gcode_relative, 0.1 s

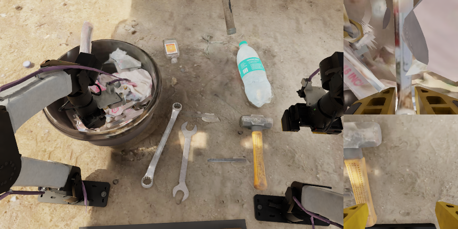R 197 -320 131, 7 1 -100, 0 -100 -1, 68. L 209 282 61, 1 1 -100, -73 -69 -2, 18. Camera -113 12 734, 48 4 -88, 8 -100 -1

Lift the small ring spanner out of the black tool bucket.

T2 G91 G1 X-1.7 Y2.6 Z3.1 A0.0 B1.0 C-0.5 S0.0
